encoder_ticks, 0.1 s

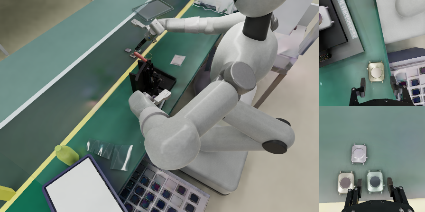R joints 55 19 -54 -46 71 40 -25, 687 -203 374, 62 1 -78, 1 -100 0, 50. L joints 65 109 -28 -115 -23 13 -43, 263 275 376, -4 -26 -96, -99 15 0, 50. Camera 9 662 1231, 28 -48 -83, -86 -50 0
2670,2259,1436,1524,2856,2506,1763,50,2791,3284,1735,738,1785,2199,1563,50

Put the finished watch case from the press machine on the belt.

2651,2290,1442,1454,2869,2525,1745,50,2781,3267,1741,736,1790,2198,1558,50
